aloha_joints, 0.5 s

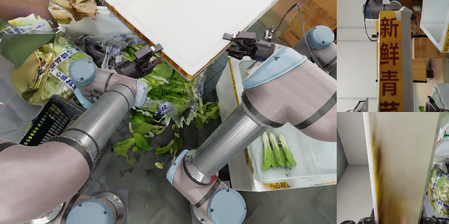R joints 42 -57 89 -31 -27 91, 569 -276 534, 34 94 1, -1 2 -100, 50. L joints 69 -79 121 -42 129 91, 531 -40 535, 51 -86 0, 1 0 -100, 81. Camera 72 3 1272, 31 -7 -95, -8 -100 5
[1.205, -1.371, 2.108, -0.734, 2.253, 1.589, 0.92, 0.741, -0.996, 1.552, -0.546, -0.477, 1.587, 0.57]

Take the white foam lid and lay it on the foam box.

[1.301, -1.459, 2.153, -0.689, 2.349, 1.590, 0.91, 0.741, -0.996, 1.552, -0.546, -0.477, 1.587, 0.12]
